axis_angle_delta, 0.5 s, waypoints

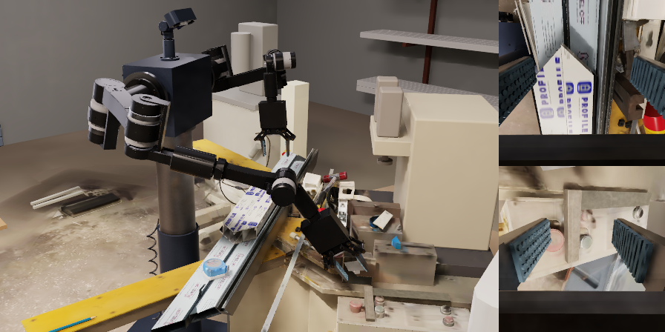R 722 -332 52, 53 23 -81, 82 10 57, 57. L 332 179 181, 9 1 -100, 99 6 9, 81. Camera 897 -1680 847, -32 88 -34, 94 34 0

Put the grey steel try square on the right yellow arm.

right position: 1.3 0.4 -1.3; rotation: 0.62 -0.78 0.10 0.6; gripper: 5.6
left position: 0.0 -0.3 0.0; rotation: -0.85 -0.37 -0.38 0.4; gripper: 8.4
